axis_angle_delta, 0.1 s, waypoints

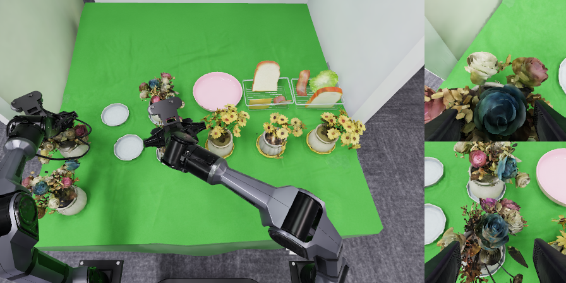R 392 83 237, 69 19 -70, 30 -95 3, 60. L 447 470 168, 51 33 -80, 54 -84 0, 57. Camera 12 -13 855, 47 -2 -88, -3 -100 1

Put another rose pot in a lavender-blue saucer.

right position: -0.7 0.0 0.9; rotation: 0.22 0.80 0.56 1.1; gripper: 8.5
left position: 0.2 0.2 0.3; rotation: 0.38 -0.84 0.39 0.7; gripper: 5.7
